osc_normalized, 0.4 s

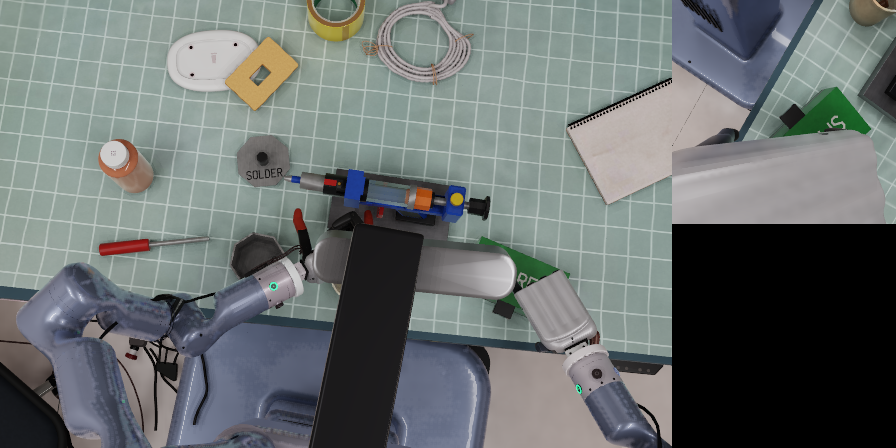R 272 -266 116, -3 26 -97, 85 52 11, 89, tips -13 39 150, -27 141 148, -27 76 81, -46 82 80, -64 89 75. L 392 40 75, 73 14 -67, 13 -99 -7, 96, tips 13 34 146, 26 148 144, 26 80 79, 43 82 74, 61 89 69. Camera 141 7 1386, 18 2 -98, 13 -99 0

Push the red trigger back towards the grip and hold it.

[0.439, 0.130, 0.197, 0.018, 0.050, 0.042, -0.48, -0.001, 0.031, 0.001, -0.004, -0.029, 0.000, 0.000, 0.000, 0.000, 0.000, 0.000, 0.000, 0.000, 0.000, 0.000, 0.031, -0.070, -0.023, 0.000, 0.000, 0.000, -1.00, 0.000, 0.000, 0.000, 0.000, 0.000, 0.000, 0.000, 0.000, 0.000, 0.000, 0.000, 0.000, 0.000, 0.000, 0.000]
